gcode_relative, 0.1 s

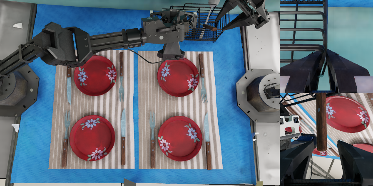R 196 -258 207, -23 54 -81, -50 -78 -38, 32. L 269 -106 125, 71 -3 -70, 1 100 -3, 2. Camera -167 14 799, 21 -3 -98, 2 -100 3

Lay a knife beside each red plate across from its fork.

T1 G91 G1 X0.4 Y0.1 Z-0.3 A0.0 B0.0 C0.0 S33.4
T2 G91 G1 X0.0 Y0.0 Z0.0 A0.0 B0.0 C0.0 S0.0
